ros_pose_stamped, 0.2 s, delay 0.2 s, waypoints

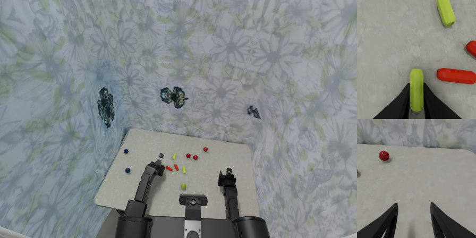R 434 -241 67, 92 -1 -40, -2 -100 -1, 44. L 481 182 14, 53 -22 -82, -38 -92 0, 17. Camera -121 46 1162, 68 2 -73, 3 -100 1
right_pose: {position: {x: 0.4336, y: -0.2408, z: 0.0671}, orientation: {x: 0.836, y: -0.008, z: 0.548, w: 0.002}}
right_gripper: {position: 0.0439}
left_pose: {position: {x: 0.4812, y: 0.1819, z: 0.0143}, orientation: {x: 0.935, y: -0.186, z: 0.295, w: 0.060}}
left_gripper: {position: 0.0169}

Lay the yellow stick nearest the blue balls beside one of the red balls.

right_pose: {position: {x: 0.4335, y: -0.2414, z: 0.0670}, orientation: {x: 0.836, y: -0.009, z: 0.548, w: 0.003}}
right_gripper: {position: 0.0445}
left_pose: {position: {x: 0.4824, y: 0.1847, z: 0.0308}, orientation: {x: 0.933, y: -0.193, z: 0.297, w: 0.062}}
left_gripper: {position: 0.0103}
